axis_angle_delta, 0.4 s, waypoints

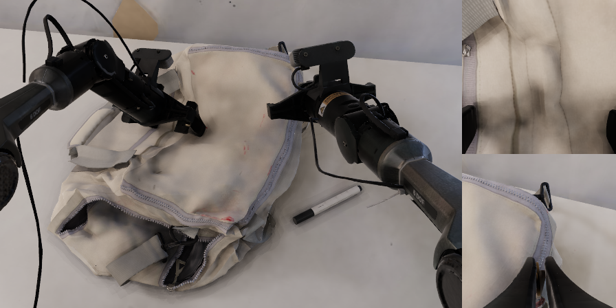R 535 -88 157, 78 29 -55, 36 -93 3, 8. L 500 129 71, 25 -43 -87, -33 -88 34, 99. Camera 0 -37 730, 56 8 -82, 13 -99 0

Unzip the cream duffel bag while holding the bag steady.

right position: 0.1 -0.1 0.1; rotation: 0.45 -0.89 -0.05 0.2; gripper: 0.0
left position: -0.7 0.0 -1.3; rotation: 0.46 0.74 -0.49 2.1
